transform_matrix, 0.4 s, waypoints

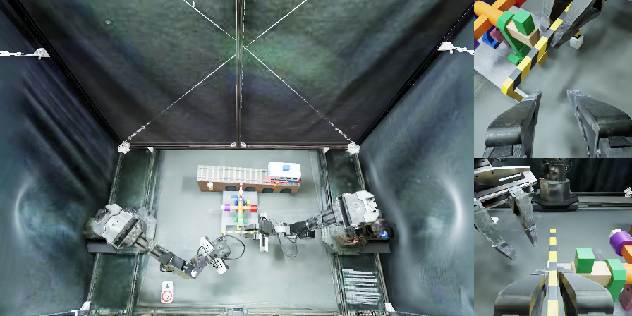R -22 -17 94, 3 96 -28, 100 -3 0, 7. L -66 45 85, 54 -57 -62, -79 -61 -12, 26. Camera -228 7 1228, 44 0 -90, 0 -100 0
right matrix: 0.006 1.000 0.027 -0.022 0.280 -0.028 0.960 -0.017 0.960 0.002 -0.280 0.094; gripper: 0.007
left matrix: 0.305 -0.786 0.537 -0.066 -0.554 -0.605 -0.572 0.045 0.775 -0.124 -0.620 0.085; gripper: 0.026

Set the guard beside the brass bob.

right matrix: 0.004 1.000 0.025 -0.022 0.285 -0.025 0.958 -0.020 0.958 0.004 -0.285 0.088; gripper: 0.000
left matrix: 0.304 -0.786 0.538 -0.066 -0.554 -0.605 -0.572 0.045 0.775 -0.124 -0.619 0.085
